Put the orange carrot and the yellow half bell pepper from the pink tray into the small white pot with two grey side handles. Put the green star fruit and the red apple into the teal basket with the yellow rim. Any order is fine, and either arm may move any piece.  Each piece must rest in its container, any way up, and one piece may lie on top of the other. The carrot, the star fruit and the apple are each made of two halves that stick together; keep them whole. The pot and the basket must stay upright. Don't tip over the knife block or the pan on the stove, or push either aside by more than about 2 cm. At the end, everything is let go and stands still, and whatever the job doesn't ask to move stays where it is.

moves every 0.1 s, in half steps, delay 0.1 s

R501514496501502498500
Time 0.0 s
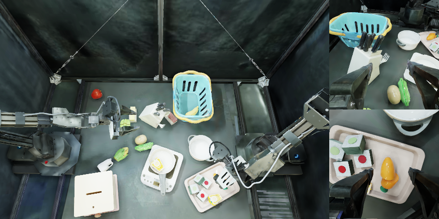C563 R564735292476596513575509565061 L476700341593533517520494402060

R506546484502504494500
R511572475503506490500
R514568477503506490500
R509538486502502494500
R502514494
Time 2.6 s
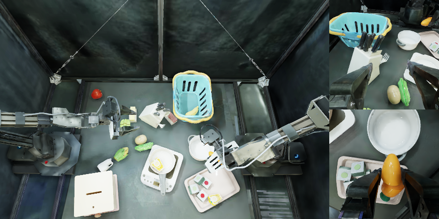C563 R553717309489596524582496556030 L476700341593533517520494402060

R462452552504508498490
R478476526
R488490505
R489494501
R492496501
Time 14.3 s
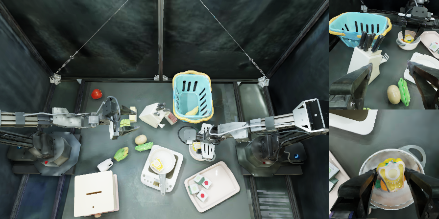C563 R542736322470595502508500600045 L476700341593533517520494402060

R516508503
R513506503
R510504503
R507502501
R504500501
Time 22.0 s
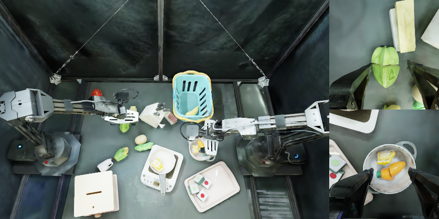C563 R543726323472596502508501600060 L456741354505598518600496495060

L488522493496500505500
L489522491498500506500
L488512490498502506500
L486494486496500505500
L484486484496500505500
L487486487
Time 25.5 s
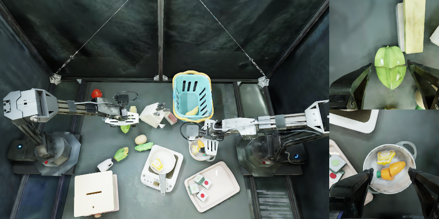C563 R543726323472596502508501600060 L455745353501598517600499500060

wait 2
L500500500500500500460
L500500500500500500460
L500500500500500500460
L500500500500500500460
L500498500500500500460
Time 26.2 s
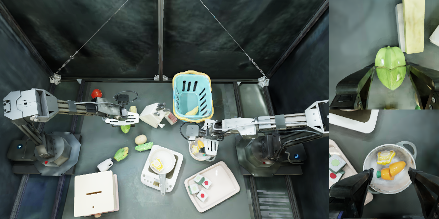C563 R543726323472596502508501600060 L455745353501598517600499500049

hold
L501468483
L501438464
L504414451
L505406447
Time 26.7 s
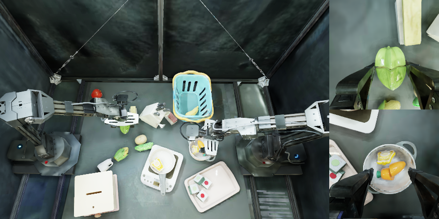C563 R543726323472596502508501600060 L456737348500599517600500500049

L527410496505516497490
L551412542512530495490
L564416577517536496490
L565418588518536497490
L565422591518538497490
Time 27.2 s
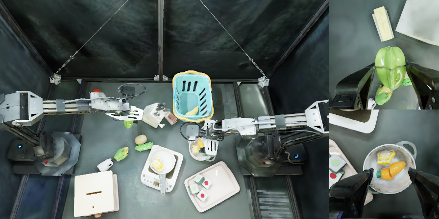C563 R543726323472596502508501600060 L466719355507597524598498479049

L566420589518538497490
L565420591518538497490
L566418589518538497490
L566418592518538497490
L568418591518538494490
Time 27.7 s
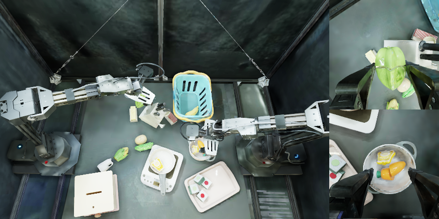C563 R543726323472596502508501600060 L481703373517593532586502449049

L566416589518538494490
L566414589518536494490
L541440560511522496490
L517466530505508497490
L504482511
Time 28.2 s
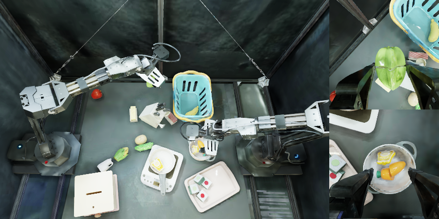C563 R543726323472596502508501600060 L492691387526590536573506432049

L499486507
L499488507
L499486507
L499488504
L499490504
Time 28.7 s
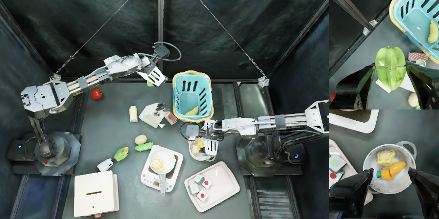C563 R543726323472596502508501600060 L492690387527589536572506431049

L499492504
L500492503
L499494502
L500496497
L500496497
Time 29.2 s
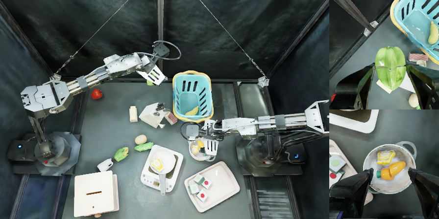C563 R543726323472596502508501600060 L492689388527589537572506431049

hold
hold
hold
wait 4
L520510504501508498490
L576532512508524494490
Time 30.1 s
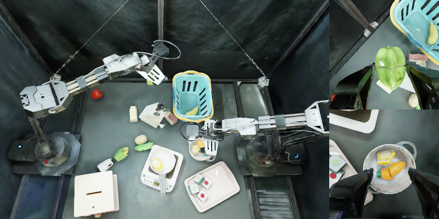C563 R543726323472596502508501600060 L493689388528589537572506431049

L640562520516544490490
L680590518523554488490
L678594506523554488490
L633570497517540489490
L571540497508520494490
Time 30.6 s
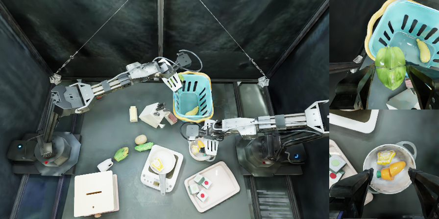C563 R543726323472596502508501600060 L523703391548580536544513411049

L531514500504506495490
L513504503
L509504502
L506504502
L506504502
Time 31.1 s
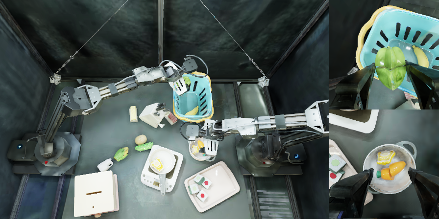C563 R543726323472596502508501600060 L527705391550579536542514411049

L504504501
hold
hold
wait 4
L509514502499502502490
L532548509502510504490
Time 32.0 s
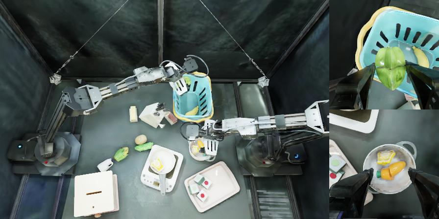C563 R543726323472596502508501600060 L528705392550579536542514410049

L552594515504520508490
L566632518507526511490
L564648514508528509490
L551634511506526508490
L532594506505518504490
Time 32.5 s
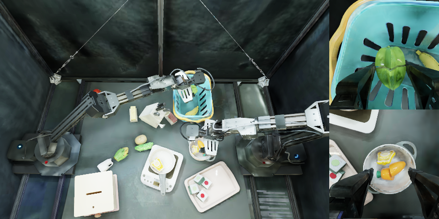C563 R543726323472596502508501600060 L540733394551581530523521405049

L515540504502508501490
L507506504
L503492503
L500492503
L500492500
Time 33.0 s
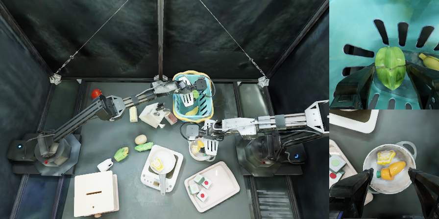C563 R543726323472596502508501600060 L543739395551581529520521404049

L499494502
L497494503
L499494502
L500494503
L500494503
L499496502
L500494503
L500494503
L500494503
L500494503
L499496502
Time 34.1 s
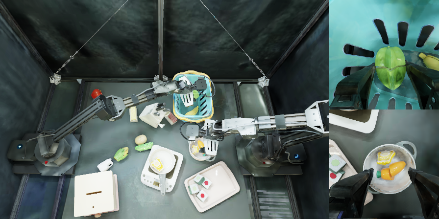C563 R543726323472596502508501600060 L542739395551581528519521404049

L500496500
hold
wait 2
L500498500500500500514
L500496500500500500513
L500496500500500500511
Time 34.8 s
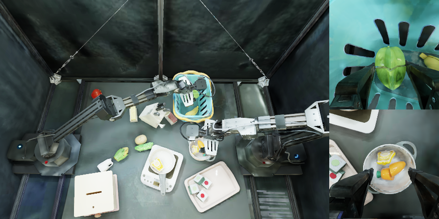C563 R543726323472596502508501600060 L542739395551581529519521404058

hold
hold
hold
hold
L500472494503500497500
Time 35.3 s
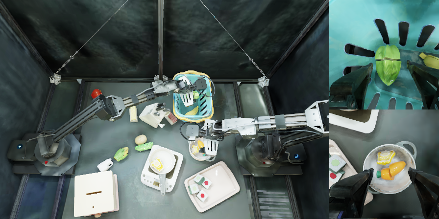C563 R543726323472596502508501600060 L542738395551581528519521404059

L499448489
L501434483502500494500
L502436476501500496500
L462438486500496497500
L427436491500494500500
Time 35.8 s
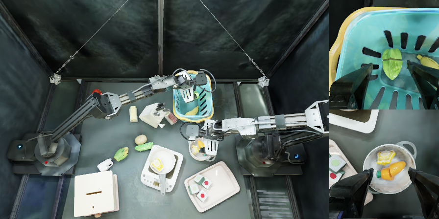C563 R543726323472596502508501600060 L540724394553579530521522405059

L402428502500492500500
L392432511499490502500
L387440520499486502500
L387444520497486503500
L389444514497488503500
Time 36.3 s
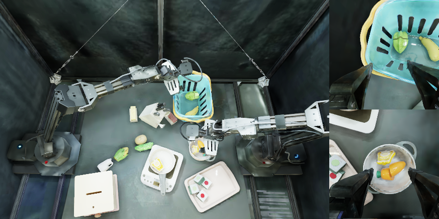C563 R543726323472596502508501600060 L518705396552578535528523407059

L389448511496490505500
L430476506496494505500
L467508501496498505500
L494532495496500505500
L502536491498500506500
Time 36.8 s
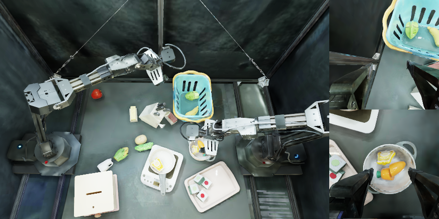C563 R543726323472596502508501600060 L503694399551577538533523409059

L504530493498502506500
L504530493496502505500
L505526491
L504524493
L504520495
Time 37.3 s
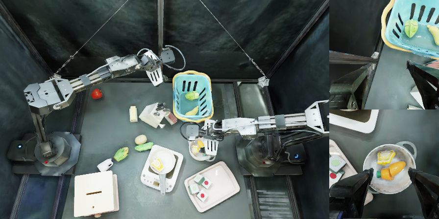C563 R543726323472596502508501600060 L503696398550578537533522408059

L503514500
L502508501
hold
hold
hold
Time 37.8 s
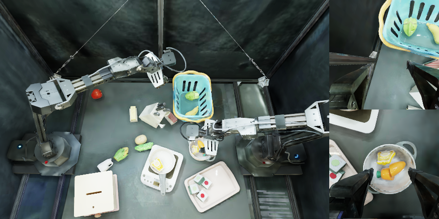C563 R543726323472596502508501600060 L504698398550579536532522408059

hold
L480508512499496504500
L422534537493488515500
L344566562484478528500
L261586579475468539500
L203588565467462543500
L294554531475472526500
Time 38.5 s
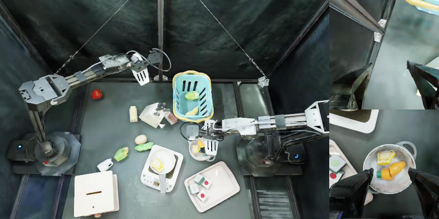C563 R543726323472596502508501600060 L469714408525592530541518410059

L294554494469472524500
L283560454461474528500
L257564435454470527500
L291550432459470521500
L368530439471480512500
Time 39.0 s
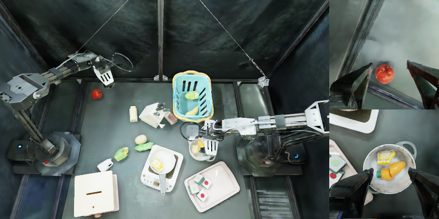C563 R543726323472596502508501600060 L421728401503600506557503418059

L442512460485492506500
L483502480493498502500
L495498491
L496500492
L497498495
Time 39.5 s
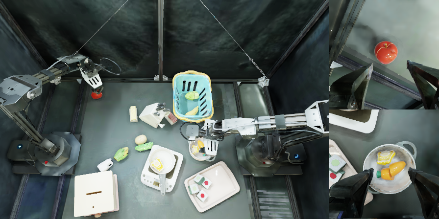C563 R543726323472596502508501600060 L415729397500600499560500420059

L495500493
L497498495
hold
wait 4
L499512504
L495534512
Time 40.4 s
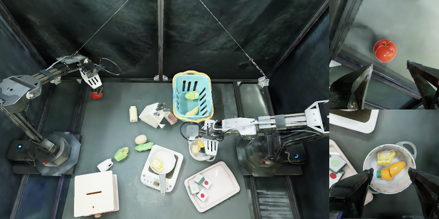C563 R543726323472596502508501600060 L414729396500600499560499420059

L496544515
L495534509
L499518504
L498512499
L501510498
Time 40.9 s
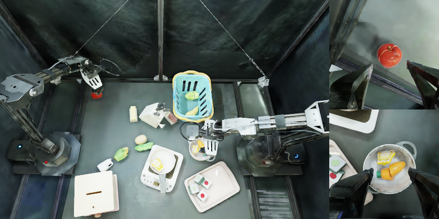C563 R543726323472596502508501600060 L414733398500600500560500420059

L500510497
L501510498
L501506498
hold
hold
L500518500
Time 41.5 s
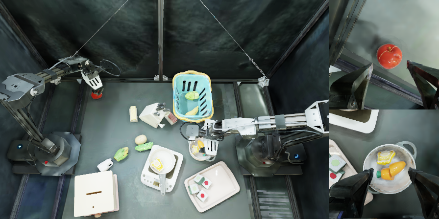C563 R543726323472596502508501600060 L414734398500600499560499420059

L502548501
L500558500
L501538498
L500516497
hold
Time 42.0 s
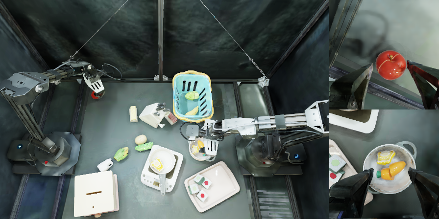C563 R543726323472596502508501600060 L414742398500600499560499420059

hold
hold
hold
L500500500501500498460
L500500500501500498460
L500498500500500500460
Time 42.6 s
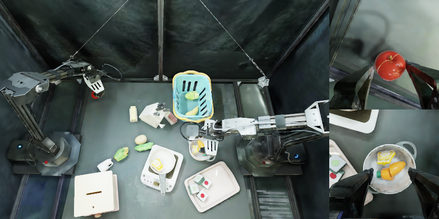C563 R543726323472596502508501600060 L414743398500600499560499420052

L500498500500500500460
L500498500500500500460
L500450500
L500402500
L543384505504510498490
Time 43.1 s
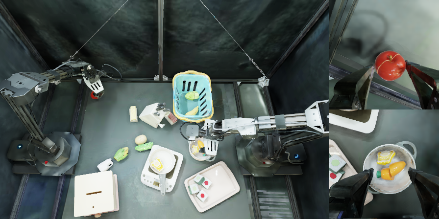C563 R543726323472596502508501600060 L413737396499600497560498420052

L584390505505520497490
L612404500504528498490
L622404498504530498490
L620406496501528498490
L618412497501526498490
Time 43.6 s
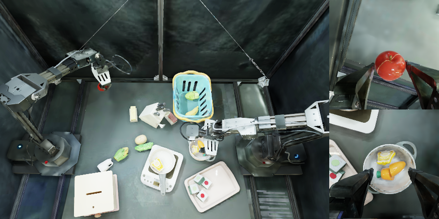C563 R543726323472596502508501600060 L433717396499600498543498410052

L616412498501526498490
L616412495501528498490
L579438499501518498490
L540466499501508498490
L512482505
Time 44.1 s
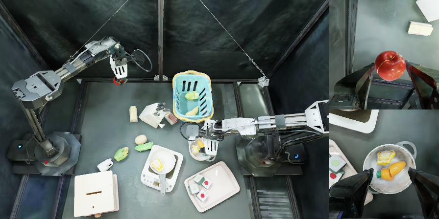C563 R543726323472596502508501600060 L452704394498600496528497404052

L505488507
L505488507
L505488507
L503492505
L502496504
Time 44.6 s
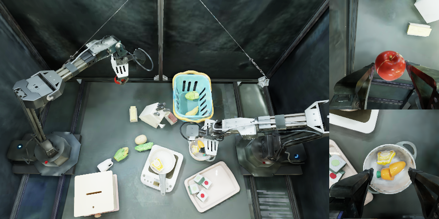C563 R543726323472596502508501600060 L453703395499600497528498404052

hold
hold
hold
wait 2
L530502507507502495490
L611510523521506484490
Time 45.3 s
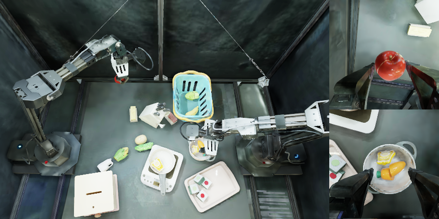C563 R543726323472596502508501600060 L454703396500600498529498404052

L719514525541512467490
L812514495550520450490
L732506475534518463490
L732496444530518458490
L724488438527514452490
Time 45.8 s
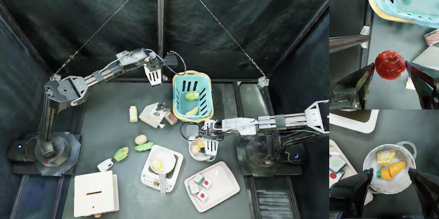C563 R543726323472596502508501600060 L501706396527594523522517404052

L692486439522514455490
L614484444513512475490
L545484475507506488490
L509486502502500494490
L501486508
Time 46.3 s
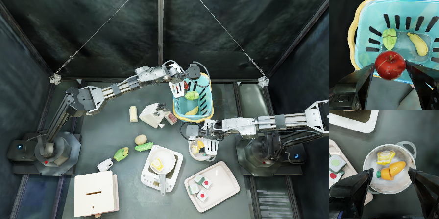C563 R543726323472596502508501600060 L526706388545585529519522404052

L502486504
L503488503
L503490500
L501492498
L501492498
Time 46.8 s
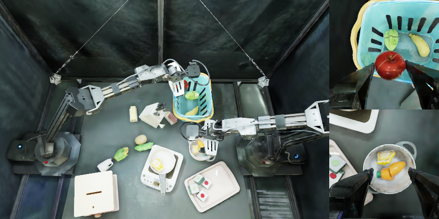C563 R543726323472596502508501600060 L526705389545584529520522405052

L501492498
L500494500
L500494500
L500494500
L500496500
L500496500
L500496500
L500496500
L500496500
L500496500
L500496500
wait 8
L510516498499500502490
L529566493496504507490
L550632484493508515490
L554694472488510521490
L549698460486512523490
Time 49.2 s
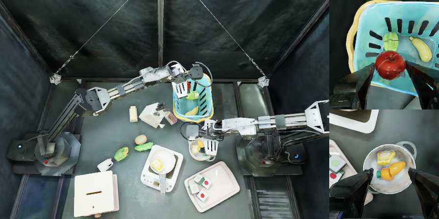C563 R543726323472596502508501600060 L532718389543587526518520404052

L533654460490510518490
L515594473495508512490
L506548487498504506490
L502528491
L498526493
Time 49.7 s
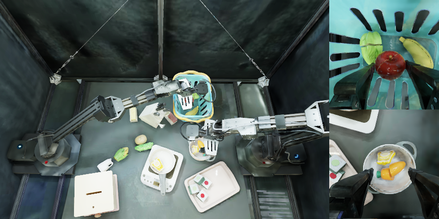C563 R543726323472596502508501600060 L536734385538590521512518402052

L498528493
L498528493
L498524496
L498514496
L500506497
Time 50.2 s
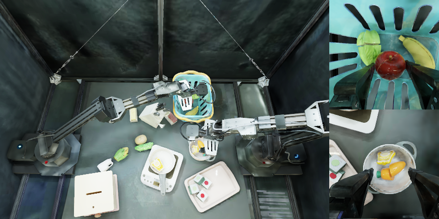C563 R543726323472596502508501600060 L536737385537591521512517402052

L500502497
hold
L500502497
L500502497
L500502497
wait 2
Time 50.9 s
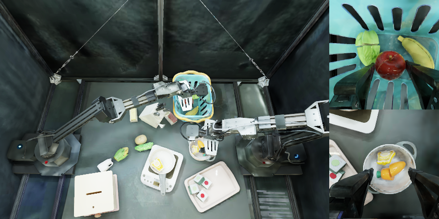C563 R543726323472596502508501600060 L536738384537591520512517402052

hold
L500500500500500500514
L499500502500500500509
L500500500500500500508
hold
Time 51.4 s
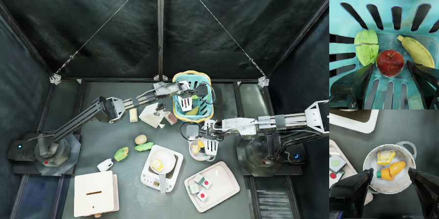C563 R543726323472596502508501600060 L536738384537591520511517402059

hold
hold
hold
L495456493503500497500
L490416484504500493500
L490374478506500487500
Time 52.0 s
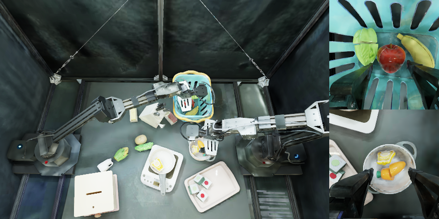C563 R543726323472596502508501600060 L535735383536591520511517402059

L489356475506500484500
L486364476504498485500
L484370476503498487500
L489412485502498491500
L494452492
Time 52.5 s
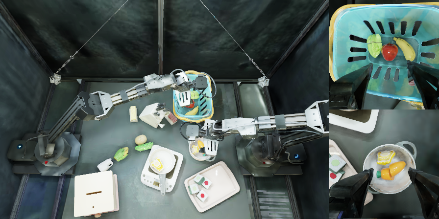C563 R543726323472596502508501600060 L533709378545586523512520403059

L497486497
L496492499
L497490500
L497488500
L500486500
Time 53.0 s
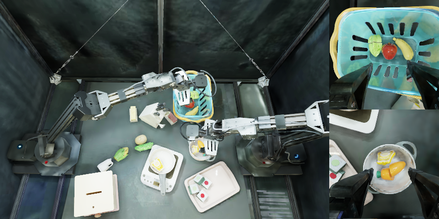C563 R543726323472596502508501600060 L532708378545586523512520403059

L500492500
hold
hold
hold
hold
